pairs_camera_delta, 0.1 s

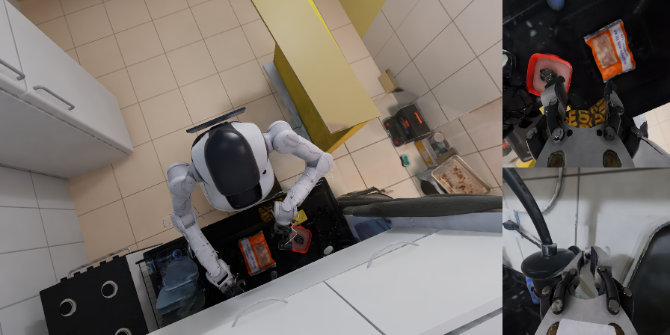R -1 652 1081, 66 60 -45, -74 63 -24, 11. L 155 380 1336, -2 73 68, -100 -4 1, 68. Camera 1631, 0 -20 -98

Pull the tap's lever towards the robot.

R: position x=+0 y=-3 z=+9 rotation rx=-7.2 ry=+5.1 rz=-1.5 grip=-6 | L: position x=+0 y=+0 z=+0 rotation rx=+0.0 ry=+0.1 rz=+0.0 grip=+1
